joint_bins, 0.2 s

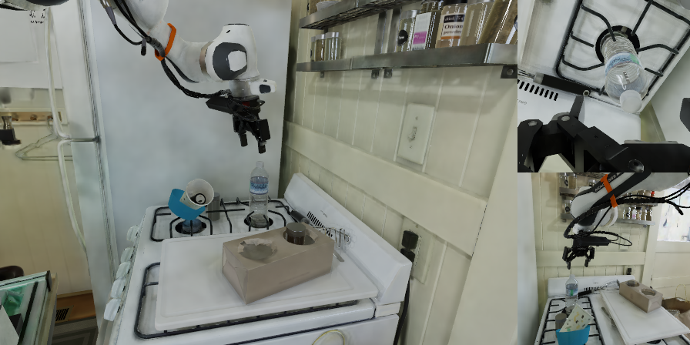R joints 12 18 11 -101 -6 130 13, 648 249 238, 21 6 -98, -18 98 2, 87. Camera 248 -551 451, 45 84 -30, 89 -45 4

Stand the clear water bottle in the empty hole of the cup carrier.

129 132 128 134 127 127 129 255
